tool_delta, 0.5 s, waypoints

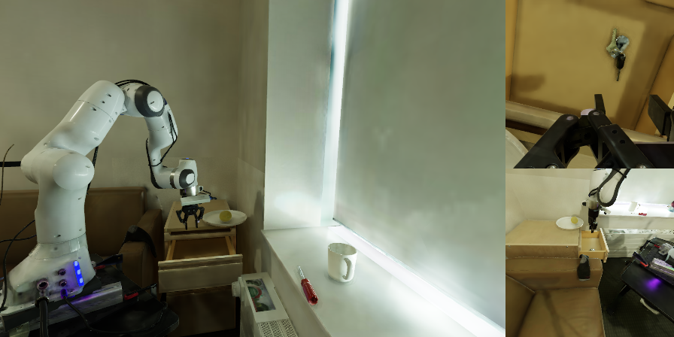R -303 475 1210, 3 100 2, -89 3 -45, 48. Camera 520, 0 14 99, 100 -2 0

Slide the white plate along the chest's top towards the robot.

R438469470527501499489
